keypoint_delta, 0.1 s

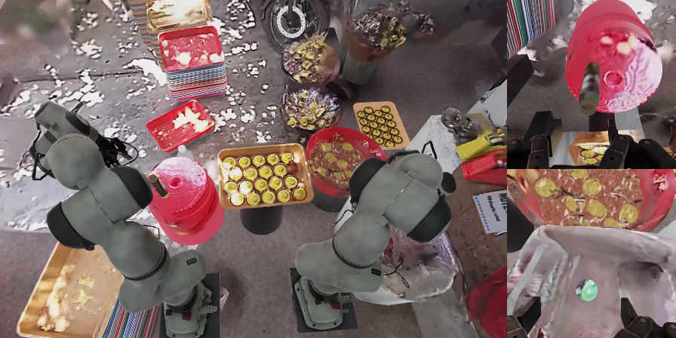R 579 1150 537, -11 94 32, 95 0 32, 87. L -511 995 608, 42 91 -1, 2 0 100, 56. Camera 1715, 0 86 51, 100 0 0

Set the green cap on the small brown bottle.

R502507501498501500506499504 L498500500502498504502498495
